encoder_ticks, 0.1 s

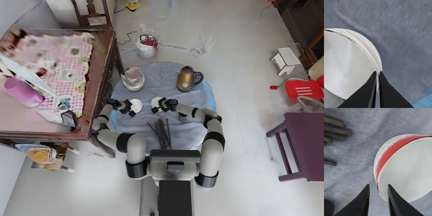R joints -52 13 -74 -75 -26 21 -52, 505 39 95, 22 15 -96, 80 54 27, 24. L joints -40 49 -46 -65 -45 -38 -41, 493 307 79, 19 -19 -96, -68 68 -27, 4. Camera -140 48 1279, 48 0 -88, 1 -100 0
1460,2192,1207,1196,1748,2287,1453,24,1597,2605,1520,1305,1541,1616,1587,4

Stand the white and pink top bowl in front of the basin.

1471,2178,1210,1217,1740,2279,1458,23,1601,2598,1524,1313,1532,1614,1591,0
